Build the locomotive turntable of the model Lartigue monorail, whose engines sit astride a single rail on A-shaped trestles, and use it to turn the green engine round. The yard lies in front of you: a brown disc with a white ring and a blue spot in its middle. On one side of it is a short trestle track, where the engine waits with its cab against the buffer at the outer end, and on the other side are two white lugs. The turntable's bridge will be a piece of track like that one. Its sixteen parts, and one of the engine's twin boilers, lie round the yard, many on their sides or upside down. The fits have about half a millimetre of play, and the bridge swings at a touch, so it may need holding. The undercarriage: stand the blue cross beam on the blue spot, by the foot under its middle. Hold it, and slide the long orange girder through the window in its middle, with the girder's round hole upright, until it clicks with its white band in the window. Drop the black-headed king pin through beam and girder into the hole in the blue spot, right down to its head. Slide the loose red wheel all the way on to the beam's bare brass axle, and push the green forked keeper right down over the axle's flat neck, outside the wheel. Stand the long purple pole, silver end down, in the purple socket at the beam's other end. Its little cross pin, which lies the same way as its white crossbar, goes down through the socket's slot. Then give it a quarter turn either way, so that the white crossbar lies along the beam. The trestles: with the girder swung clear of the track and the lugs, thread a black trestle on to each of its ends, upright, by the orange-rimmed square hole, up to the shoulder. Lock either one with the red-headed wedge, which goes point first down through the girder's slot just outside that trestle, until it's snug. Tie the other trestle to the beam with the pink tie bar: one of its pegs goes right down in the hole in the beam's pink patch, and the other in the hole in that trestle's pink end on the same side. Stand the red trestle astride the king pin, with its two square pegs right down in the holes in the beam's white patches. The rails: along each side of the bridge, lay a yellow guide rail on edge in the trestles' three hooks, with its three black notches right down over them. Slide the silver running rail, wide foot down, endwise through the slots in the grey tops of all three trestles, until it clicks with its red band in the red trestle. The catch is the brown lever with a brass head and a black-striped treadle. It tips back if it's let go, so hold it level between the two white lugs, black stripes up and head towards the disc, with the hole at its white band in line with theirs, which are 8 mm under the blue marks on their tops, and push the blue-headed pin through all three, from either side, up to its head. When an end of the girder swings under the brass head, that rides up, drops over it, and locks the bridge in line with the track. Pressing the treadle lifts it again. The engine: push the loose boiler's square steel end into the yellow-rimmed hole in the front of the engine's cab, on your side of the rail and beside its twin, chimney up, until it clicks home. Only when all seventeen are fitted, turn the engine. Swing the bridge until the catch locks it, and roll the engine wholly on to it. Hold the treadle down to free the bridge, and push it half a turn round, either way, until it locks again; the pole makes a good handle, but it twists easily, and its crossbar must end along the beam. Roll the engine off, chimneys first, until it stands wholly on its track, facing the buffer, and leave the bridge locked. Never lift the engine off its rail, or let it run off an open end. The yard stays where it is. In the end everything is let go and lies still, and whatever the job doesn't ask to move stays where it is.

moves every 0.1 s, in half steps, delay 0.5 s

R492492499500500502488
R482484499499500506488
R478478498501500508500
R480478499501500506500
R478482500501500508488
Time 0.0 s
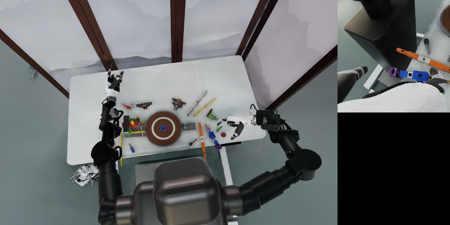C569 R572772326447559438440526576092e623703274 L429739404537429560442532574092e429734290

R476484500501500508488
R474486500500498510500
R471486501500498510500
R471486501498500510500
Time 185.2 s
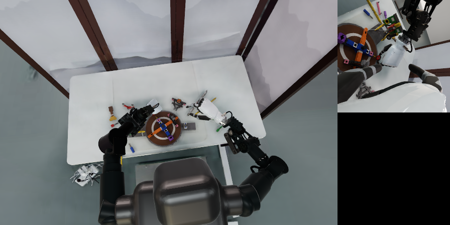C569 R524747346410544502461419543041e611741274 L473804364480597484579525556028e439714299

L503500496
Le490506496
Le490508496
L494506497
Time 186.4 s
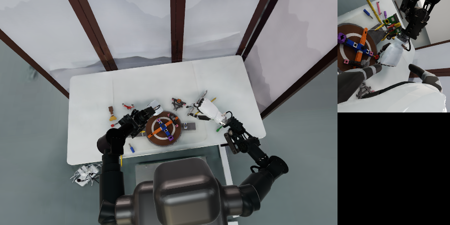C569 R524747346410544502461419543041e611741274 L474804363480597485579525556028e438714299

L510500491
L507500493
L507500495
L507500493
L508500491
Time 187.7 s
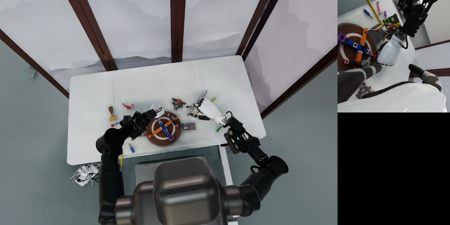C569 R524747346410544502461419543041e611741274 L477805360479597487580524555028e437714299

L508500487
L508500489
L508500489
L508500489
L508500489
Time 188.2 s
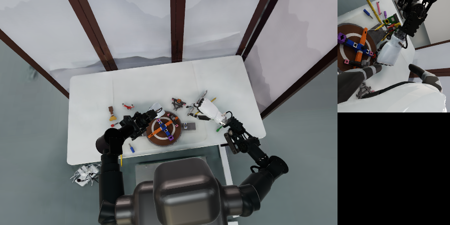C569 R524747346410544502461419543041e611741274 L477805359480597487580524555028e437713299

L506500491
L505500495
hold
hold
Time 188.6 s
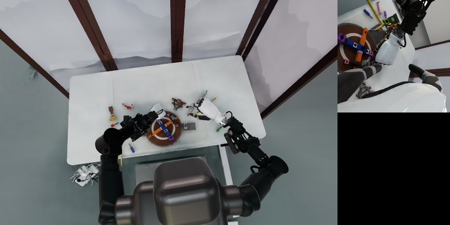C569 R524747346410544502461419543041e611741274 L479805357480597487580524555028e436713299

hold
R508510499498504489488 L502500498500500502514
R516518499496508477488 L502500498500500500509
R519516497496506477495 L502500498500500500505
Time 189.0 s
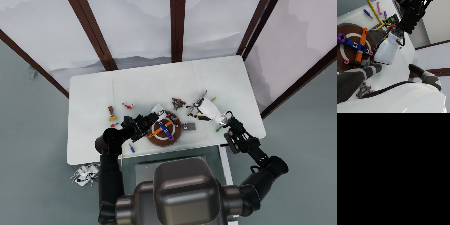C569 R524747346410544502461419543041e611740274 L479805356480597487580525555028e436712299

R521516497497504481488 L500498498500500500516
R521520497498504486488 L498498500500500500516
R523522498498504486500 L498496502502500500509
R523526498496504485500 L498496502
R523524498496504485500
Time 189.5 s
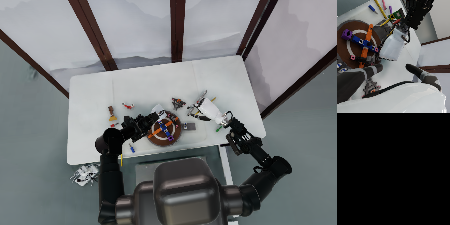C569 R526749346415552504455424547035e614738273 L480805356479597486580525555029e436712299

R517520497496504489500 L498496502
R517520497497502491500 L500494502
R519522495498502489500 L500492502e490506496
R523526496496504487500 L500492502e490506496
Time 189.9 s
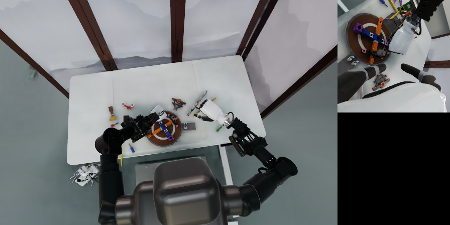C569 R530753346421561506449430549022e617734271 L480805355479597486580525555041e436712299

R523524496496504489500 L496500497
R523524496498502489500 L499498496
R523526498498502488500 L500496498
R523524498496504489500 L500494500
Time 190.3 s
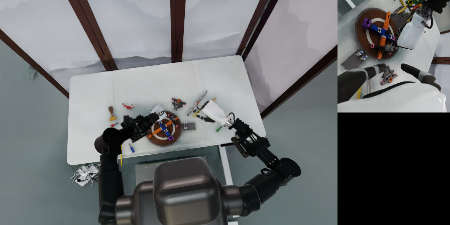C569 R533756346426567506445434551022e619732270 L480804355479597487580524555041e436712299

R523522498496504489500 L500492500
R521524495498502489500 L502490500
R523524496498504489500 L502490502
R523526498498504489500 L502490502
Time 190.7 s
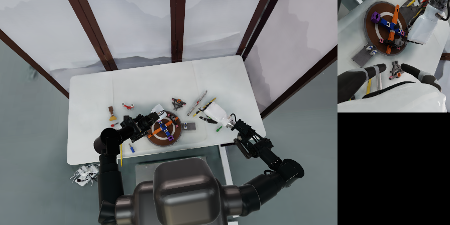C569 R538760345432573507441440554022e620729268 L480803355479597487580525555041e435712298

R523524496498502489500 L502490502
R525526496496504489500 L502490500
R525526498496504489500 L502490500
R517520497497502491500 L500492500
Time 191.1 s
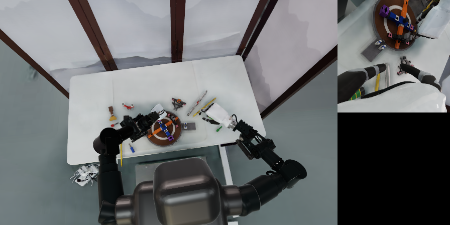C569 R542764345437578507438445556022e621728267 L480801356479597487580525555041e434711298

R519520497497502491500 L496490499498498498500
R523524498497504491500 L492488499
R525526498498504489500 L488486498501496496500
R525526496498504489500 L488486498e475498494
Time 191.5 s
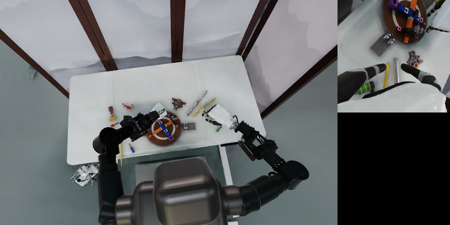C569 R546769345443582507436450558022e623726266 L480800356479597487580525555041e434710299

R525524498496504489500 L486486500501496496500
R525526496496502489500 L485492495
R525524498498502489500 L485490495498496498500
R520520499497504491500 L490490498501496496500
